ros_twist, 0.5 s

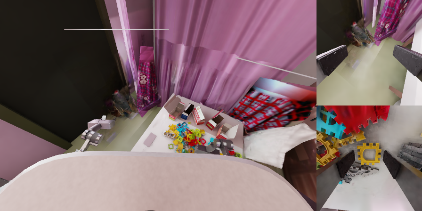R 317 -394 22, -1 0 -100, -26 -96 0, 60. L 554 424 211, 75 0 -66, 0 -100 0, 94. Base. Camera 59 -3 1037, 63 0 -78, 2 -100 2

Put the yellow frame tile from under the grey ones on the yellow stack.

right_twist: {linear: {x: -0.001, y: 0.001, z: -0.019}, angular: {x: 0.00, y: 0.00, z: -0.01}}
right_gripper: {position: 0.044}
left_twist: {linear: {x: 0.000, y: 0.000, z: 0.000}, angular: {x: 0.00, y: 0.00, z: 0.00}}
left_gripper: {position: 0.094}
cmd_vel: {linear: {x: 0.000, y: 0.000}, angular: {z: 0.000}}
